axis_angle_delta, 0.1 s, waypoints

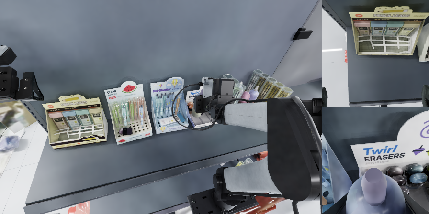R 355 -297 122, 84 -7 -53, -10 -99 -3, 44. L 281 272 317, 49 0 -87, -2 -100 -1, 98. Camera -83 -4 562, 70 -18 -69, -25 -97 0

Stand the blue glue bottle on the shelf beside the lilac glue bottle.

right position: -6.4 -6.5 3.5; rotation: 0.59 -0.69 0.43 0.4; gripper: 3.4
